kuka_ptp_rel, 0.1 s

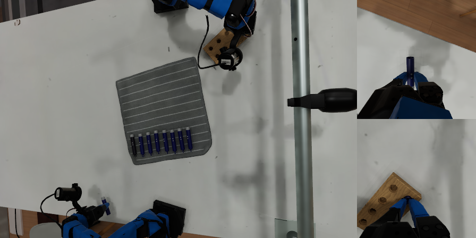R joints -60 23 -1 67 23, -213 -203 28, -1 1 -100, -99 12 1, 4. L joints -99 12 10 67 26, 218 313 40, 2 0 -100, 91 41 2, 11. Camera -263 -25 665, 34 7 -94, -94 -1 -34

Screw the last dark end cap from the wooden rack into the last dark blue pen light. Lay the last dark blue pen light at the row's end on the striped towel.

R: PTP_REL {A1 0.05, A2 -1.87, A3 1.05, A4 0.30, A5 0.10}
R: GRIP(0.0)
L: PTP_REL {A1 -0.39, A2 0.34, A3 -0.16, A4 0.19, A5 -11.99}
L: GRIP(0.0)
